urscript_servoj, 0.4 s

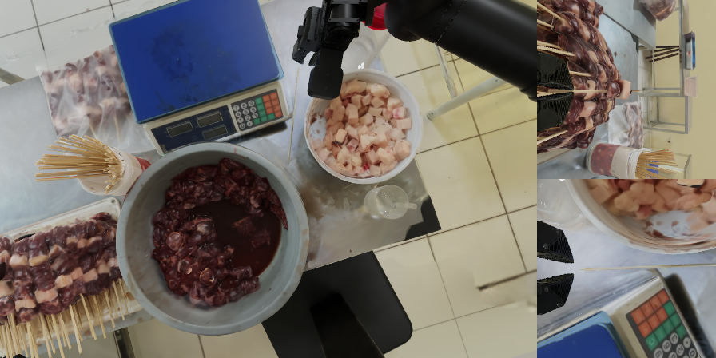R joints -66 -36 71 -65 32 -26 70, 571 -212 97, 16 4 -99, 56 82 13, 14. L joints -11 107 -101 -103 85 -72 -7, 277 537 188, 91 -15 -39, -16 -99 0, 3. Camera 327 -6 735, 7 -2 -100, -45 -89 -2
servoj([-1.1555, -0.6273, 1.2346, -1.1362, 0.5600, -0.4584, 1.2157]) # right
rq_move(217) # right
servoj([-0.1905, 1.8658, -1.7565, -1.8051, 1.4758, -1.2569, -0.1205]) # left
rq_move(248) # left

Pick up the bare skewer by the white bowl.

servoj([-1.1543, -0.6228, 1.2407, -1.1260, 0.5619, -0.4622, 1.2091]) # right
rq_move(220) # right
servoj([-0.1941, 1.8515, -1.7598, -1.7855, 1.4831, -1.2610, -0.1259]) # left
rq_move(255) # left
